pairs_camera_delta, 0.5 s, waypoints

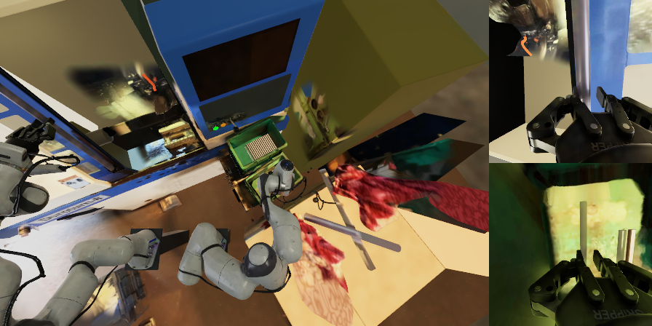R 187 141 1193, -6 39 92, -49 -81 31, 25. L -731 -150 650, -8 -80 59, -100 9 -2, 38. Camera 1206, 0 -28 -96

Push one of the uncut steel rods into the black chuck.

R: position x=-4 y=-10 z=+2 rotation rx=+1.7 ry=-2.5 rz=+0.1 grip=+1 | L: position x=+0 y=+0 z=+0 rotation rx=+0.0 ry=+0.0 rz=-0.1 grip=-1
